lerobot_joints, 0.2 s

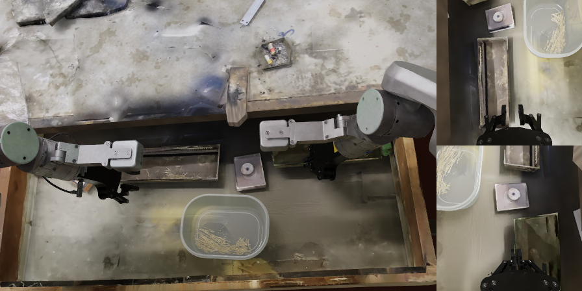R joints 74 29 -98 -82 34 30 40, 442 -20 33, 7 42 -90, 99 6 10, 2. L joints -27 65 34 -90 -3 10 -74, 400 308 55, 10 -42 -90, -99 -2 -11, 23. Camera 145 1 845, 37 17 -91, 6 -99 -16
{"right_j1.pos": 73.6, "right_j2.pos": 29.3, "right_j3.pos": -98.4, "right_j4.pos": -81.7, "right_j5.pos": 33.5, "right_j6.pos": 30.5, "right_j7.pos": 39.8, "right_grip.pos": 3, "left_j1.pos": -26.6, "left_j2.pos": 64.6, "left_j3.pos": 33.8, "left_j4.pos": -90.3, "left_j5.pos": -3.3, "left_j6.pos": 10.0, "left_j7.pos": -74.3, "left_grip.pos": 33}

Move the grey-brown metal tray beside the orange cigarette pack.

{"right_j1.pos": 73.0, "right_j2.pos": 28.7, "right_j3.pos": -98.6, "right_j4.pos": -80.7, "right_j5.pos": 33.3, "right_j6.pos": 29.8, "right_j7.pos": 39.5, "right_grip.pos": 0, "left_j1.pos": -30.8, "left_j2.pos": 65.4, "left_j3.pos": 40.3, "left_j4.pos": -89.2, "left_j5.pos": -5.5, "left_j6.pos": 9.6, "left_j7.pos": -71.5, "left_grip.pos": 34}
